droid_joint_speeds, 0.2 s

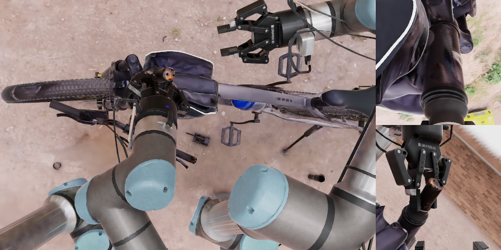R joints 64 -71 66 -11 -36 -30, 516 -94 920, -15 97 -17, 70 22 68, 49. L joints 29 -118 112 -113 -53 -19, 445 41 894, 71 -3 -70, 38 85 35, 35. Camera 299 21 1610, 5 -5 -100, -1 -100 5

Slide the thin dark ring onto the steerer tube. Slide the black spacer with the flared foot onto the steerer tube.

[0.00, 0.00, 0.00, 0.00, 0.00, 0.00, 0.44, 0.00, 0.00, -0.01, -0.03, 0.00, 0.01, 0.94]
